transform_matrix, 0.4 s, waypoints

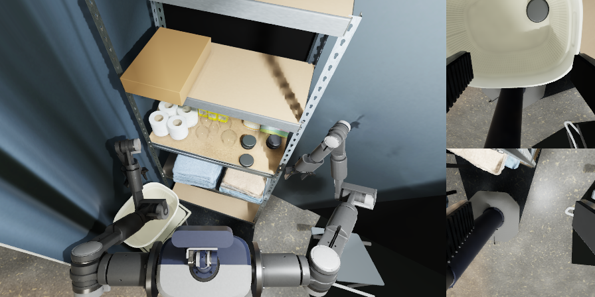R 408 -395 95, 4 15 -99, 6 -99 -14, 74. L 470 394 -135, -9 -5 -100, 76 -65 -3, 74. Camera -103 -34 1136, 54 -2 -84, 0 -100 3
right matrix: 0.998 0.057 0.039 0.408 0.050 -0.988 0.145 -0.395 0.047 -0.143 -0.989 0.095; gripper: 0.074
left matrix: 0.648 0.756 -0.087 0.470 0.756 -0.653 -0.048 0.394 -0.093 -0.035 -0.995 -0.135; gripper: 0.074

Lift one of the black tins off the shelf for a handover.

right matrix: 0.994 0.069 0.081 0.377 0.030 -0.914 0.405 -0.349 0.102 -0.400 -0.911 0.154
left matrix: 0.298 0.944 -0.144 0.487 0.902 -0.327 -0.282 0.329 -0.313 -0.046 -0.949 -0.205; gripper: 0.069
